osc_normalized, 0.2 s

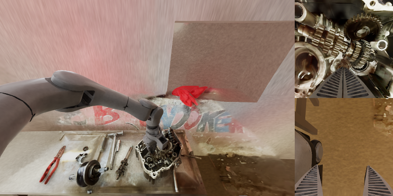R 150 -410 -120, 14 0 -99, -1 -100 0, 119. L 439 -7 56, -1 0 -100, -64 77 0, 0. Base. Camera 42 23 721, 84 0 -54, 0 -100 0

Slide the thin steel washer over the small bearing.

[0.000, 0.000, 0.000, 0.000, 0.000, 0.000, -0.98, -0.003, -0.002, 0.000, 0.000, 0.000, 0.000, 1.00, 0.000, 0.000, 0.002]
